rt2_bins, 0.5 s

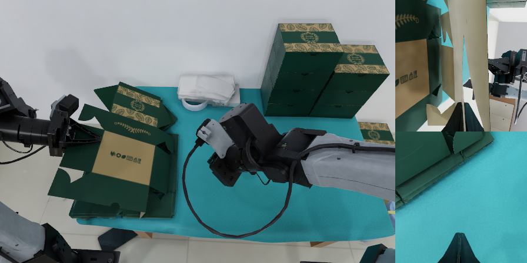R 236 -2 97, 29 53 -80, 85 -53 -4, 0. L 261 276 148, 14 -89 -43, 6 -42 90, 2. Camera -22 6 623, 55 5 -83, 5 -100 -3

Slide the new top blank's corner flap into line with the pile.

0 128 128 128 129 127 129 255 127 129 126 128 130 128 255
